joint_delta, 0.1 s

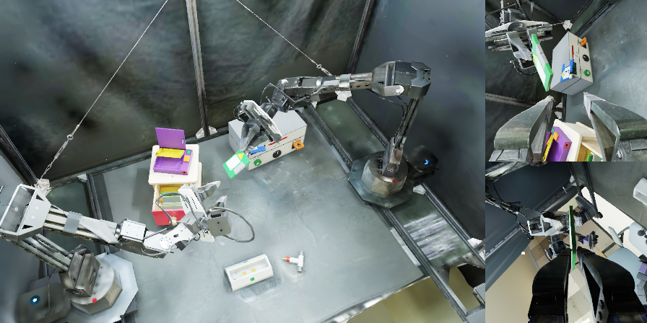R joints -40 3 18 -99 -67 -163, 109 -17 285, -51 81 -28, -34 -49 -80, 4. L joints -24 -18 46 91 55 -56, 28 88 253, 52 -81 -25, -56 -11 -82, 33. Camera -480 242 1075, 56 -24 -80, -39 -92 0

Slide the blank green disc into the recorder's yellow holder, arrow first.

R493543449480458497496 L563440558544410489500
